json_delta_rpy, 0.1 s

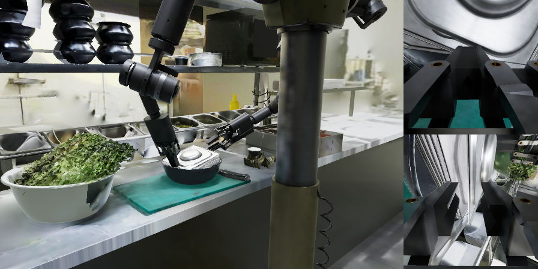R 385 45 140, 29 86 -43, -5 46 88, 23. L 373 240 103, 1 -40 -92, -92 -36 15, 0. Camera -590 922 444, 75 -63 -19, -65 -76 0

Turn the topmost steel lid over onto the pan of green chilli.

{"right": {"position": {"x": 0.7, "y": 5.9, "z": -0.6}, "rotation": {"roll": 1.1, "pitch": 0.1, "yaw": 0.0}, "grip": 0.31}}
